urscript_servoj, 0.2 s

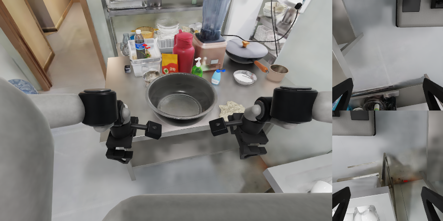R joints -54 73 -74 -142 -7 57 -58, 349 -177 198, 1 1 -100, 100 2 1, 89. L joints -54 72 -76 -141 -6 58 -58, 341 173 192, -2 -1 -100, -100 2 2, 89. Torso joints 720. Base. Camera 67 56 645, 69 -1 -72, -1 -100 0
servoj([-0.9385, 1.2753, -1.2954, -2.4756, -0.1285, 0.9989, -1.0065]) # right
rq_move(3) # right
servoj([-0.9422, 1.2602, -1.3184, -2.4669, -0.1111, 1.0038, -1.0038]) # left
rq_move(2) # left
set_torso([0.720])
set_base([0.000, 0.000, 0.0000])

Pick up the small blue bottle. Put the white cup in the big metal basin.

set_base([0.010, -0.004, 0.0065])
